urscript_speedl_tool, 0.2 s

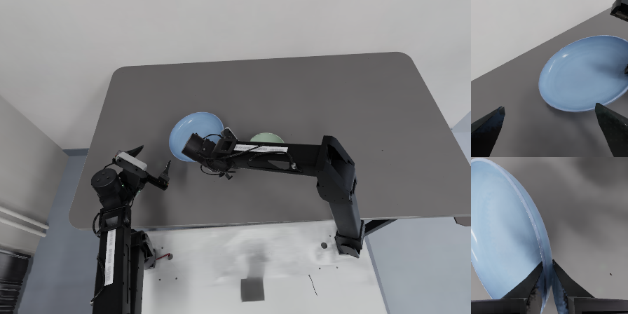R -101 742 417, -20 80 57, 57 57 -59, 6. L -259 682 382, 34 28 90, 87 27 -42, 90. Camera 843, -2 88 48, 100 2 0

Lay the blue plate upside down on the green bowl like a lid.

speedl(in_tool([0.032, -0.072, -0.081, 0.18, 0.20, -0.40]), a=5) # right
rq_move(255) # right
speedl(in_tool([0.013, 0.008, 0.012, -0.15, 0.00, 0.21]), a=5) # left
rq_move(0) # left
